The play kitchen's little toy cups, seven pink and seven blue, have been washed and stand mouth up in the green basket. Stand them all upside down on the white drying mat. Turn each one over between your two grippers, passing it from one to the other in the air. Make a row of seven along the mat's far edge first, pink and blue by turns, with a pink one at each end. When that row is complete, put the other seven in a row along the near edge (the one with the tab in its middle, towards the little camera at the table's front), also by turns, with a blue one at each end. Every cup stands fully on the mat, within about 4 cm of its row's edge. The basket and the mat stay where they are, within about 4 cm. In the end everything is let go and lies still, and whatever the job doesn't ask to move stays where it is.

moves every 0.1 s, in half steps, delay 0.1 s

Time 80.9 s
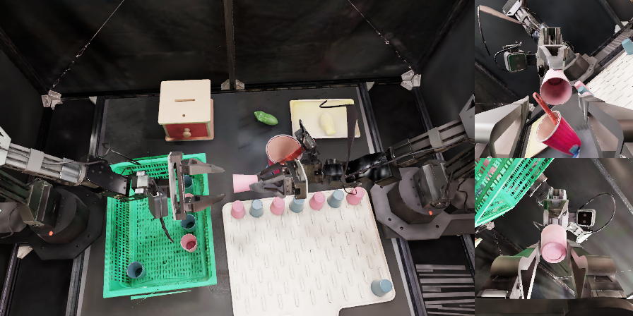C564 R508690317401508489502428431032 L482689321600506507498440580052

R625540407495470456490 L442524522438488532500
R625548407498468448490 L450528524435482533500
R623552407500466446490 L454532529437478535500
R621558409506464442490 L458536531439472538500
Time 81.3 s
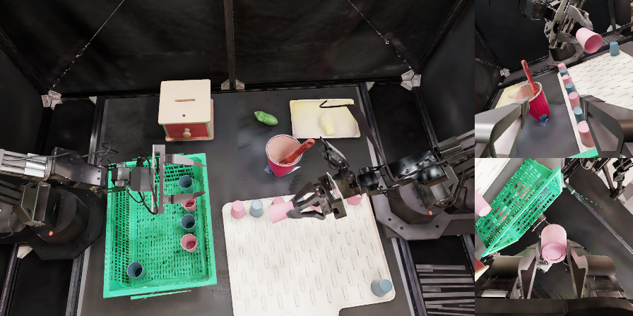C564 R529696300411535471495429430032 L473693325595529511496478597052

R621560413510462441490 L461534533441468536500
R615556414519462437490 L468528532445462534500
R606546416525462436490 L472526532447460534500
R600548421535464436490 L473526534451454537500
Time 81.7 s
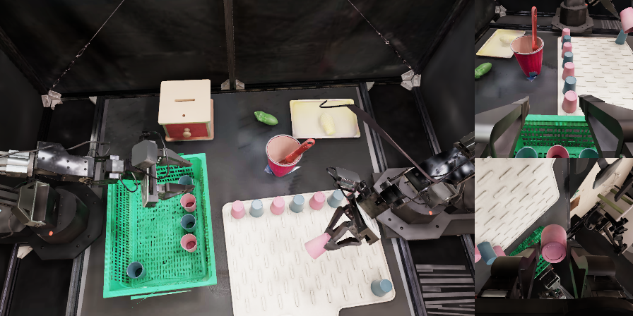C564 R549704286439568459487441420032 L466699330582554516473513595052

R596548427541466435490 L475528534455454539500
R591554433547466439490 L477528534463452541500
R587558434550466444490 L478534532463448541500
R574580447550472450490 L480538531471450542500
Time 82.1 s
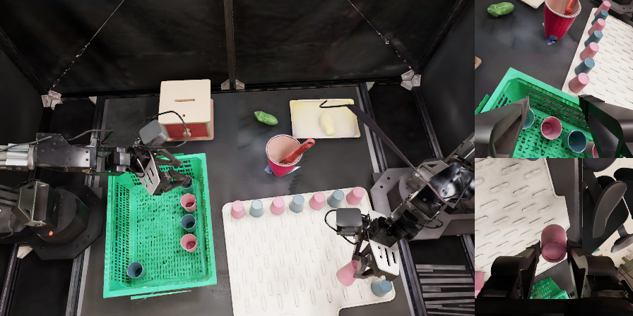C564 R563712275472592471488467406032 L462704335564574521444526579052

R559598460547478457490 L482540529477454540500
R534588480536490471490 L490538523488470533500
R517568493526496480490 L495536518494484524500
R506536498513500489490 L501522512499494514500
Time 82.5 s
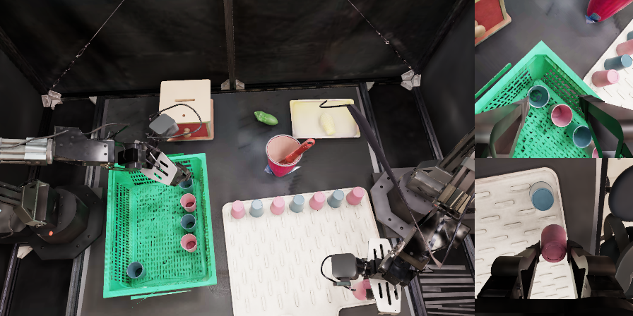C564 R570728271495600493494493400032 L459712338542588522424520561052

R504516500506502494490 L503508510502498506500
R504504500 L505500508
L506498506
L506500506
